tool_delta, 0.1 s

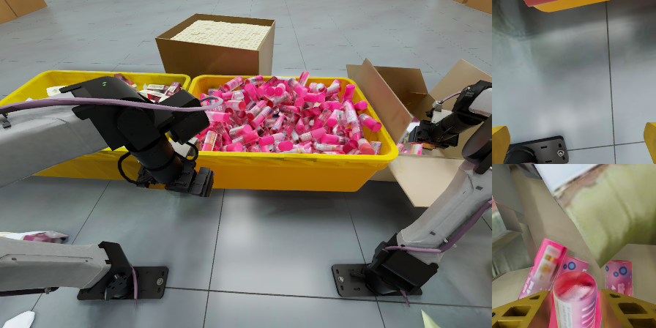R 607 477 493, 15 90 40, 93 1 -38, 34. L -147 383 247, 3 99 16, 99 0 -17, 94. Camera 566, 0 77 64, 100 0 0

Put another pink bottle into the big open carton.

R510497433498500504514 L500500500500500500501
